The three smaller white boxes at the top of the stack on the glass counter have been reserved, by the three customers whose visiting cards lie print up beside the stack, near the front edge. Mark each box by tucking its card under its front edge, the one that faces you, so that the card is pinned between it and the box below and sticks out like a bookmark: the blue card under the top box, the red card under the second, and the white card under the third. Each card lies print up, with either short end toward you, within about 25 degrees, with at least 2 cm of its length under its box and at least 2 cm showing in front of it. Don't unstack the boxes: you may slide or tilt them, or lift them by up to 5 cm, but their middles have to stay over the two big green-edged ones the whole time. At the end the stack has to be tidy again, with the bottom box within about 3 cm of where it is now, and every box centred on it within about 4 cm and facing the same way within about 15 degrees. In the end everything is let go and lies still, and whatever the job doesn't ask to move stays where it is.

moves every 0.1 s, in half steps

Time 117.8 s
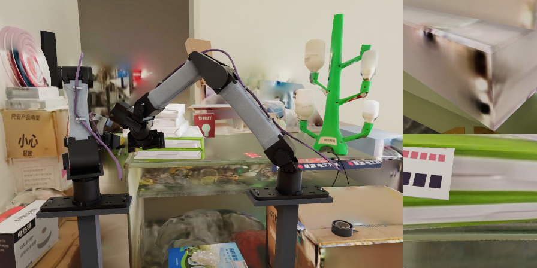C510 R449561512500555584599489507074 L417555536577507563563505422000

R593362521509448525509 L484468500483498494500
R582366540509442529509 L493464513483496492500
R578392536508434523505 L494472519479494490500
R577416530508428515500 L506500520473494489500
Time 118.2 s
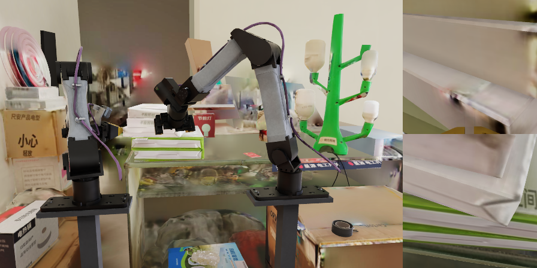C510 R474545518479556580596497528086 L415545538578505562561513422000

R575424527509424513500 L514516523469492487500
R563426532511424513500 L532524515468492485500
R556430535512422515500 L541528508469492487500
R510450537513434513500 L546528495471490487500
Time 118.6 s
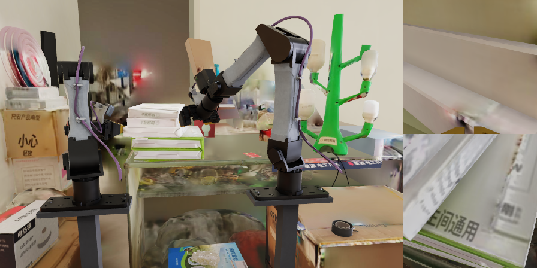C510 R492540529460558571587501548087 L417543540578505562562511422000

R473472535513446511500 L559530482471492489500
R444482528515456511500 L573530471473494489500
R439484530515466513500 L585530463473500489500
R453476529517476512500 L585532465475502488500
